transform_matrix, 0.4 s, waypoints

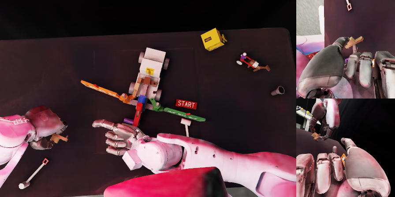R 338 168 171, 32 91 27, 3 -30 95, 30, tips -52 -69 199, -48 -107 199, -28 -75 101, -8 -76 93, 11 -84 84. L 319 309 127, -24 19 -95, 84 -45 -30, 22, tips -47 80 194, -46 111 193, -28 79 97, -7 80 91, 12 87 82. Camera 240 24 946, 20 -2 -98, -11 -99 0
right matrix: -0.948 0.027 0.316 0.338 0.295 -0.296 0.909 0.168 0.118 0.955 0.273 0.171; gripper: 0.030; thumb: -0.052 -0.069 0.199; index: -0.048 -0.107 0.199; middle: -0.028 -0.075 0.101; ring: -0.008 -0.076 0.093; little: 0.011 -0.084 0.084
left matrix: 0.487 0.841 -0.236 0.319 0.872 -0.451 0.191 0.309 0.054 -0.298 -0.953 0.127; gripper: 0.022; thumb: -0.047 0.080 0.194; index: -0.046 0.111 0.193; middle: -0.028 0.079 0.097; ring: -0.007 0.080 0.091; little: 0.012 0.087 0.082

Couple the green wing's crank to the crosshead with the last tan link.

right matrix: -0.923 0.133 0.360 0.324 0.312 -0.286 0.906 0.165 0.224 0.949 0.223 0.113; gripper: 0.031
left matrix: 0.582 0.779 -0.235 0.332 0.811 -0.533 0.242 0.255 0.064 -0.331 -0.941 0.108; gripper: 0.000; middle: -0.028 0.079 0.096
